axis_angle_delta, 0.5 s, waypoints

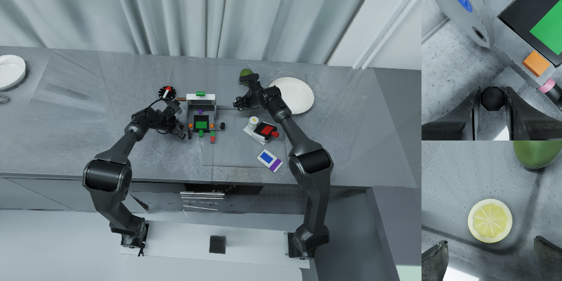R 506 -88 60, 52 21 -83, 38 -92 1, 74. L 392 180 27, 41 -36 -84, -67 -75 -1, 18. Camera -115 28 873, 47 2 -88, 6 -100 1

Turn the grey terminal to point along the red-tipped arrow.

right gripper: 7.5
left position: 2.0 0.4 0.5; rotation: -0.04 0.00 -1.00 16.1; gripper: 0.0
